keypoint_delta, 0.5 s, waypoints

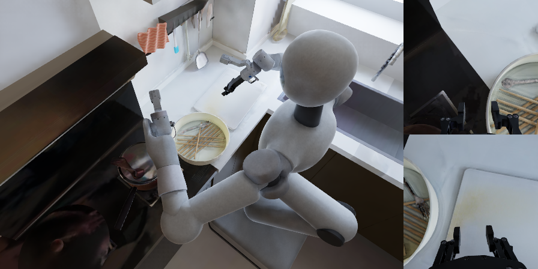R 122 930 860, -58 81 8, 30 12 95, 36. L -176 922 631, -14 84 53, 95 -4 30, 37. Camera 1105, 0 84 54, 100 0 0

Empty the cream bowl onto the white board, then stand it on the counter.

R430546432531517483530521473 L487543534567525408572539432
